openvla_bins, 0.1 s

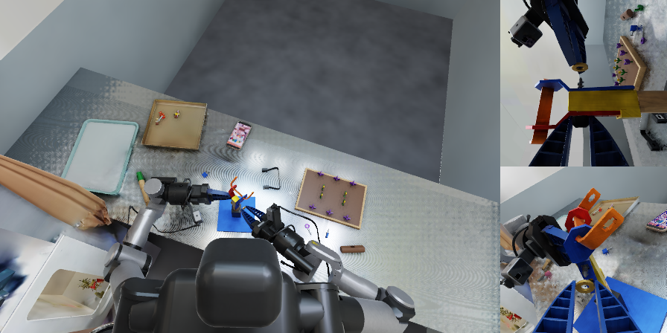R -15 163 1021, -71 -50 49, 69 -37 63, 21. L -78 111 1050, 100 4 -1, -1 44 90, 18. Camera 1193, 2 -43 -90

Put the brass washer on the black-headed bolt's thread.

126 126 129 128 128 127 34 128 128 128 128 128 128 0
